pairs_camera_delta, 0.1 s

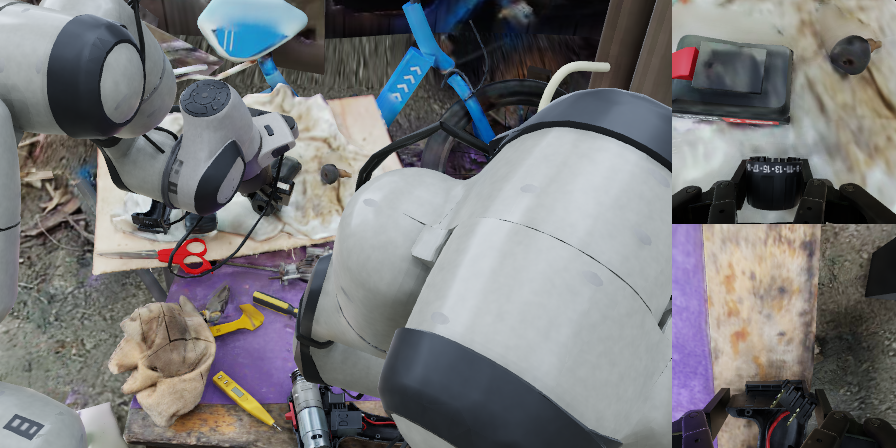R 106 278 1013, 0 72 69, 4 69 -72, 72. L -123 -41 1306, 16 37 92, 94 23 -26, 45. Camera 913, 0 -74 -68

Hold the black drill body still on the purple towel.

R: position x=+0 y=+0 z=+0 grip=-41 | L: position x=+0 y=-20 z=-25 rotation rx=+0.2 ry=+7.1 rz=+7.7 grip=-40
